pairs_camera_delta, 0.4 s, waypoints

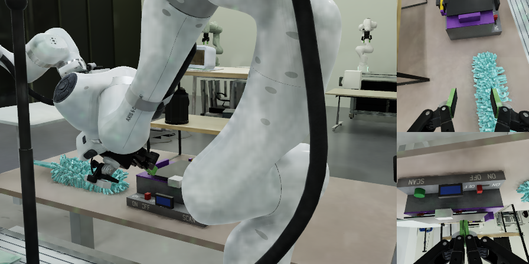R -116 94 1101, 41 53 74, -83 -12 54, 0. L -303 -19 1372, 47 87 -16, -58 18 -79, 60. Camera 458, 0 -98 -22

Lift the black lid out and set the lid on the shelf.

R: position x=+36 y=+3 z=-26 rotation rx=+12.1 ry=+1.9 rz=-7.8 | L: position x=+0 y=+0 z=+0 rotation rx=+0.1 ry=+0.1 rz=+0.1 grip=-1
